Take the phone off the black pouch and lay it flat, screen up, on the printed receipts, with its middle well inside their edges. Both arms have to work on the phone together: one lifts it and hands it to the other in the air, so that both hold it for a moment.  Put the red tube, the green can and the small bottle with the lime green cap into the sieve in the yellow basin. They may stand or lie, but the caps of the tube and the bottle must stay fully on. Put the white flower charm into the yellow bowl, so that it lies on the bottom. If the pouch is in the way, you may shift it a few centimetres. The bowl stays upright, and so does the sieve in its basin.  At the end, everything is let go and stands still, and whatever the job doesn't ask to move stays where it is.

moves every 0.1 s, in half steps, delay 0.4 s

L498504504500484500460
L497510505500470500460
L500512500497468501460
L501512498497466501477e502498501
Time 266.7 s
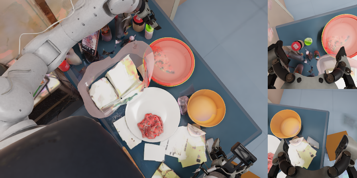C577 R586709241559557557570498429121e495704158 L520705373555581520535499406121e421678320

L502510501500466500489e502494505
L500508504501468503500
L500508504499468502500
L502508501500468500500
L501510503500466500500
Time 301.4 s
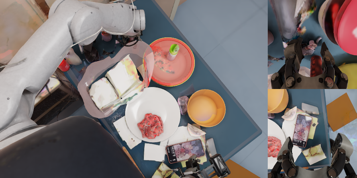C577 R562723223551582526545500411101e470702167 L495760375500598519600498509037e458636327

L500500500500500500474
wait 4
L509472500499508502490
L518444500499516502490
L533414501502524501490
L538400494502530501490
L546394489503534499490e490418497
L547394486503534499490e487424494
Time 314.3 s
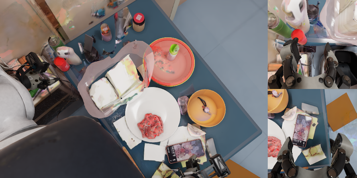C577 R562723223551582526545500411101e470702167 L413729321562561549562500422061e382621329

L489512517500494500500
L490512515
L492512512500496500500
L492510512500494500500
L492508512
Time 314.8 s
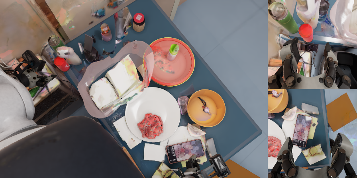C577 R562723223551582526545500411101e470702167 L408733325556562554569500428061e380624328

L493510510500496500500
L493510510500496500500
L496506507
L500502504
hold
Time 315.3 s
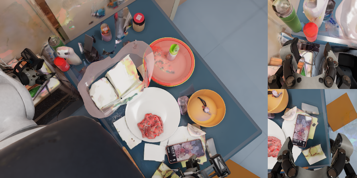C577 R562723223551582526545500411101e470702167 L405735328554563556572500430061e379625327

hold
hold
L516520517499494497513
L526534529499490497513
L527524527501492498508
L521520521
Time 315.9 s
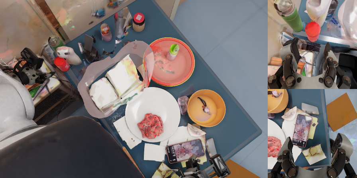C577 R562723223551582526545500411101e470702167 L405736329554563556572500431061e379625327

L519520521
L517518520501498498500
L514514516
L509510509
L506508510
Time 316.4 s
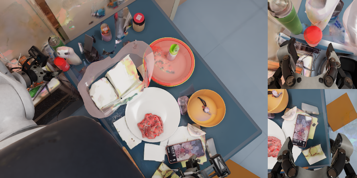C577 R562723223551582526545500411101e470702167 L409742334551563559576499435073e377628326

L506508510
L508508511
L509508509
L509508509
L507506508
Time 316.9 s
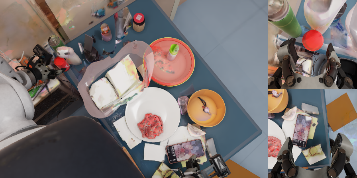C577 R562723223551582526545500411101e470702167 L412745337551563559577499436073e376630325

L503504504
L501502503
hold
hold
hold
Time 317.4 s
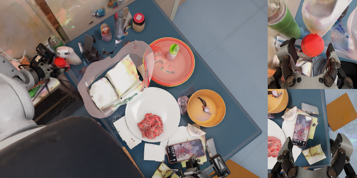C577 R562723223551582526545500411101e470702167 L414747339551563559577499436073e375631324

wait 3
L500500500500500500460
L500500500500500500460
L500500500500500500460
L500500500500500500460
L500500500500500500460
L500500500500500500460
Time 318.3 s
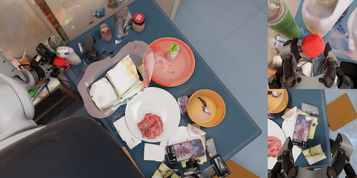C577 R562723223551582526545500411101e470702167 L414747339551563559576499436056e375632324

L491490487
L484482474
L484470461498506499490
L491460455497510496490
L508440448494518495490
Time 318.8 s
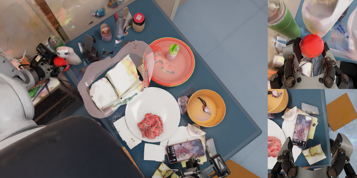C577 R562723223551582526545500411101e470702167 L414747339551562559576499436050e375631324

L520424441493526492490
L536414446493532492490
L545412451493532492490
L557418470493530492490
L560430483492528494490e587434518
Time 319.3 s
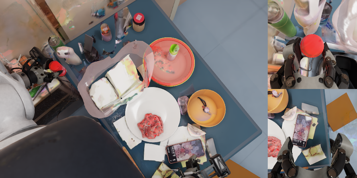C577 R562723223551582526545500411101e470702167 L414736328560561552569494428050e380624327

L561444499495526497490e580438510
L560456505496522498490
L562460515497518496490
L563464518497516496490
L563468522499514497490
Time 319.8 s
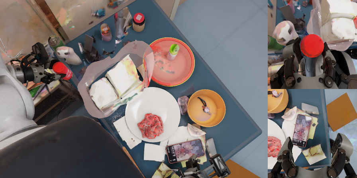C577 R562723223551582526545500411101e470702167 L427716320575559530547485413050e397608332

L564470525498514499490e524446474
L564472525500512500490e518450473
L567470527502510496490
L566476524499510497490
L566478524500508500490
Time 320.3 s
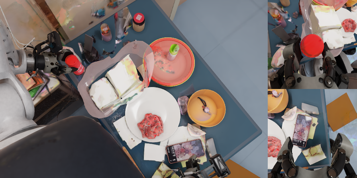C577 R562723223551582526545500411101e470702167 L442708324579559517533481407050e410595330

L568478525502506501490
L570478521
L569478519
L570480517
L572482513
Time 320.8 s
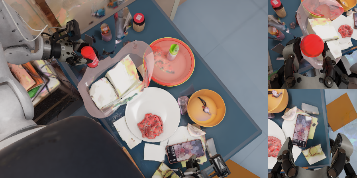C577 R562723223551582526545500411101e470702167 L459702330580559510526481405050e416586325

L571482510502500501490
L572482504501496503490e529484483
L573482501502494501490
L572484493502494501490
L572488491501492503490
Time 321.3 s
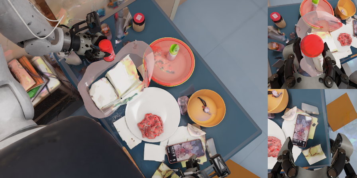C577 R562723223551582526545500411101e470702167 L476698335580559510526481405050e420581321

L572490486501490503490
L571490482501488503490
L571494479501486503490
L571496477501486503490
L571498477501484503490
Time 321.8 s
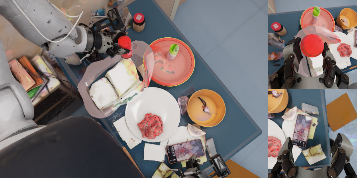C577 R562723223551582526545500411101e470702167 L494695337577561518535484408050e427578318

L573498478501482503490
L572506476501480503490e550526507
L573510478503478504490e558534509
L573516478501474503490
L572522480504472502490
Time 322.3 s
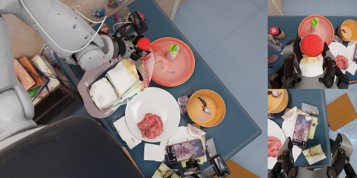C577 R562723223551582526545500411101e470702167 L511693334571563532550487415050e436580317

L566534484504472502490
L563542486503472504490
L555550492504470504490
L552554494504470504490
L540562495503470504490
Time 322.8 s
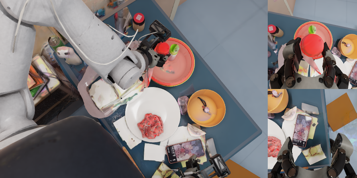C577 R562723223551582526545500411101e470702167 L527697332558564551571491430050e452589316

L536564500504472502490
L527568500503478504490
L522570500503482504490
L514566498504488502490
L508558497502494501490
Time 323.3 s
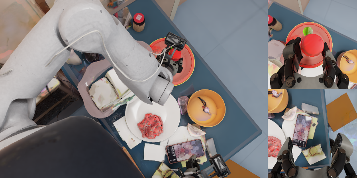C577 R562723223551582526545500411101e470702167 L539710332538564567588496453050e472605310

L502548501
L502526501502498501490
L500522500
L501522498
L498524499
